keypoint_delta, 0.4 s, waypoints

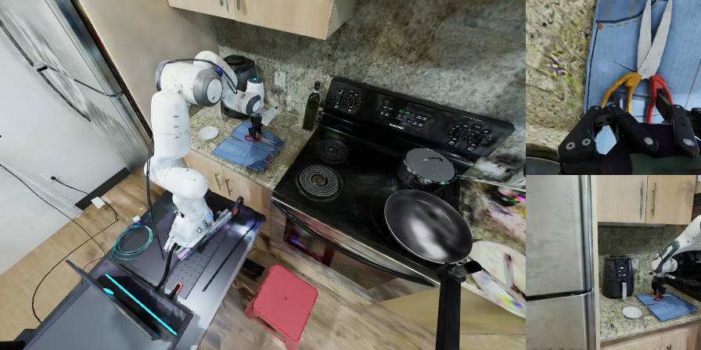R -44 852 957, 0 100 0, -47 0 -88, 58. Camera 881, -1 80 61, 100 1 0

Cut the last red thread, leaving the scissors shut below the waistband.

R523500493501500504497500496
